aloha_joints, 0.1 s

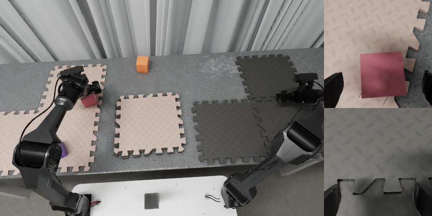R joints -56 116 -96 36 55 -65, 377 -637 49, 60 -2 -80, -2 -100 1, 87. L joints -12 101 -84 20 50 -39, 436 287 96, 52 17 -83, 30 -95 -1, 99. Camera -104 -34 795, 52 -2 -85, -7 -100 -2
[-0.204, 1.768, -1.471, 0.344, 0.881, -0.688, 0.99, -0.970, 2.016, -1.679, 0.634, 0.960, -1.143, 0.88]

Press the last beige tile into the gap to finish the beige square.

[-0.194, 1.660, -1.386, 0.207, 0.843, -0.422, 1.00, -0.970, 2.016, -1.679, 0.634, 0.960, -1.143, 0.88]
